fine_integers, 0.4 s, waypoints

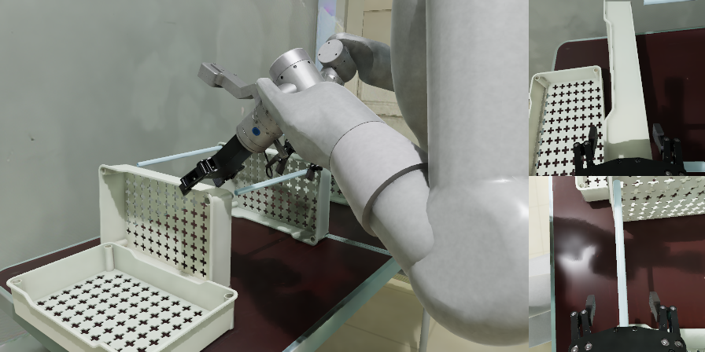R 304 -96 192, 13 56 -82, 97 -25 -1, 68. L 389 105 205, 74 -12 -66, -22 -97 -7, 70. Camera -20 687 411, 43 -86 -26, -89 -45 0
30364,-9599,19228,-21193,-16358,-6637,6799,38891,10480,20538,28121,-3496,12866,6998

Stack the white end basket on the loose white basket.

30436,-9501,21826,-21156,-16369,-6766,7060,39000,10419,23373,28084,-3550,12983,7030
